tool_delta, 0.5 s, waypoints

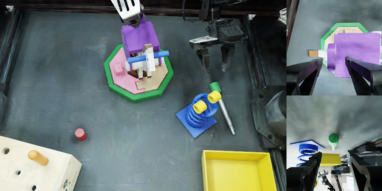R 256 635 399, 20 70 -69, 96 -2 26, 50. L -3 485 463, 33 93 16, 26 7 -96, 35. Camera 699, 4 90 44, 100 -5 0

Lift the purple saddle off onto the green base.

R499464471528500524499 L508503476500499500465
